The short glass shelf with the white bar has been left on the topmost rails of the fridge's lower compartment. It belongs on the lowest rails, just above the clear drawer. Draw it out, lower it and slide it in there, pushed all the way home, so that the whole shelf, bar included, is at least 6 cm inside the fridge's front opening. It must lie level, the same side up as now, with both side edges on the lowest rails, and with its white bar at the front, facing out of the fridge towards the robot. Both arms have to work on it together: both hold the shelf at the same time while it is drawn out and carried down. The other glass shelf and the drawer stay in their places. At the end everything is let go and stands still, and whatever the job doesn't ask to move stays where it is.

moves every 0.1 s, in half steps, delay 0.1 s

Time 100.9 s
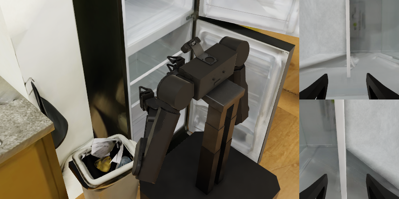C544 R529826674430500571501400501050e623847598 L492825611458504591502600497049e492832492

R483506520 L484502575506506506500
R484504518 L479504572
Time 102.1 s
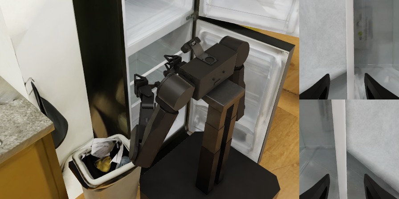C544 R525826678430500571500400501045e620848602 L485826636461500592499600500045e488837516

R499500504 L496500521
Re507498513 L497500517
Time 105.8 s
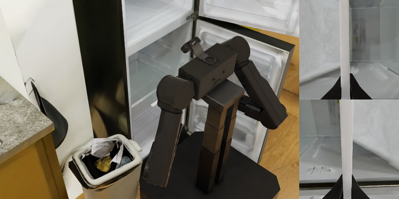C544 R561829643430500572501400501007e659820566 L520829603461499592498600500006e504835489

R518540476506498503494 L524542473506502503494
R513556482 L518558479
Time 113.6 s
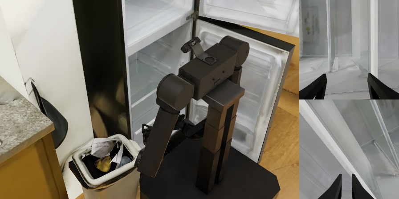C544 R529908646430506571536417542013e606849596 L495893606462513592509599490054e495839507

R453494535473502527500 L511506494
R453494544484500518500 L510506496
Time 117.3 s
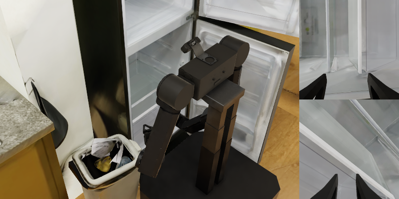C544 R523902653431506572550432554029e609849601 L497894605463513592510599490054e495839507

R561456490503496500519e589488499
R533488496e542492511
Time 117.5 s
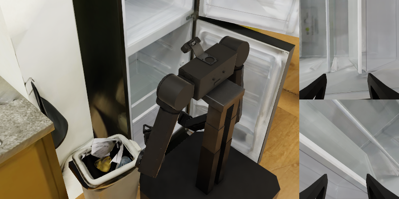C544 R529897652431505572550431553052e616848600 L497894605463513592510599490054e495839507

R496500499
R493500501
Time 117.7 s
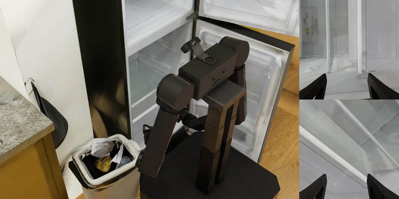C544 R532896651431506572549431553053e621848600 L497894605463513592510599490054e495839507

R496504499
R500506497
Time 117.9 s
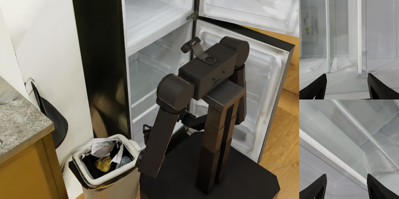C544 R531896652430506571549431553053e620848600 L497894605463513592510599490054e495839507

R501504499
R501504501
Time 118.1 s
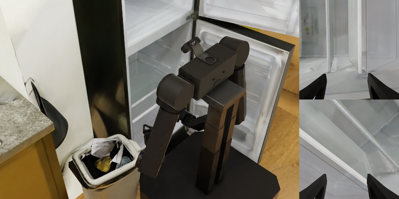C544 R530896651430506571549431554053e620848600 L497894605463513592510599490054e495839507

R503504503
R503502503
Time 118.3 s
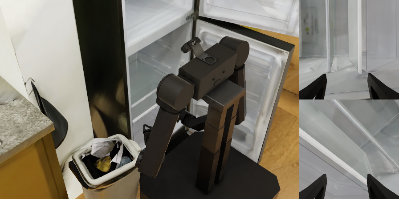C544 R530896651430506571549431554053e620848600 L497894605463513592510599490054e495839507

R503502503
R504502501
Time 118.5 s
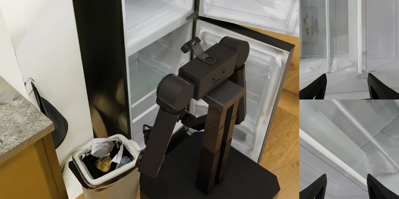C544 R530896651430506571548431554053e620848601 L497894605463513592510599490054e495839507

hold
hold
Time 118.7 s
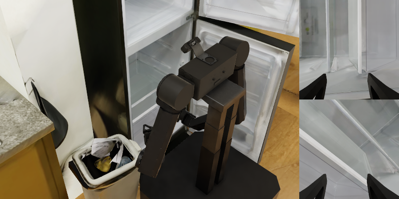C544 R530896651429506571548431554053e620848601 L497894605463513592510599489054e495839507

hold
hold
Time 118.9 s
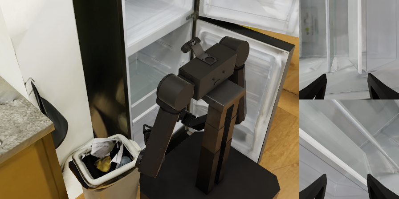C544 R531896651429506571548431554053e620848601 L497894605463513592510599489054e495839507

hold
hold
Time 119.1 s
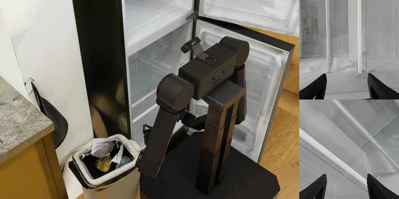C544 R531896651429506571548431554053e620848601 L497894605463513592510599489054e495839507

hold
hold
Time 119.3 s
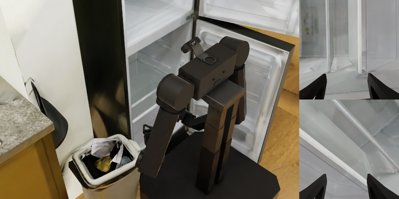C544 R531896651429506571548431554053e620848601 L497894605463513592510599489054e495839507

hold
hold
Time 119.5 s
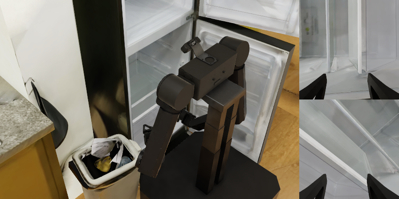C544 R531896651429506571548431554053e620848601 L497894605463513592510599489054e495839507

hold
hold
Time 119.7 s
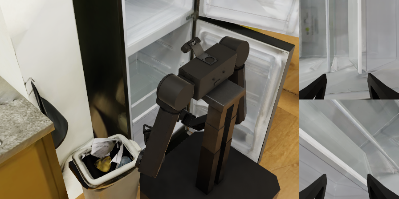C544 R531896651429506571548431554053e620848601 L497894605463513592510599489054e495839507

done
